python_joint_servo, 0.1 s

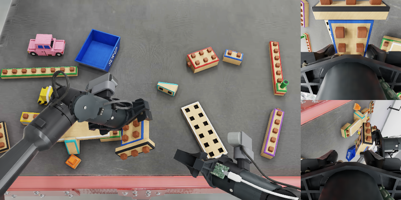R joints 19 37 -29 45 38 12, 173 -122 196, 54 68 -51, 0 60 80, 56. L joints -31 91 -79 -22 56 -34, 288 6 165, 19 -51 -84, -8 84 -53, 63. Camera -6 -4 840, 46 -5 -88, -4 -100 3
right.servo_j([0.324, 0.642, -0.503, 0.782, 0.668, 0.218])
right.gripper.move(0.056)
left.servo_j([-0.549, 1.597, -1.380, -0.385, 0.982, -0.594])
left.gripper.move(0.063)

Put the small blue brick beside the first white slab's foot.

right.servo_j([0.348, 0.752, -0.546, 0.863, 0.679, 0.280])
left.servo_j([-0.584, 1.676, -1.442, -0.418, 1.027, -0.627])
left.gripper.move(0.051)
